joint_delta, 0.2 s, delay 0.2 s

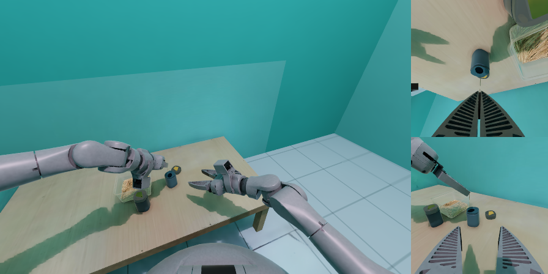R joints -44 -25 -26 -106 15 -32 26, 567 69 120, 55 72 -42, 79 -61 0, 83. L joints -12 75 82 -118 81 -24 -33, 619 221 152, 68 -18 -71, 23 97 -3, 0. Base. Camera 35 27 685, 84 1 -54, 0 -100 -1

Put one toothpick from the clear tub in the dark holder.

R500500500500500500500501 L514492489498515489496499 B500500500
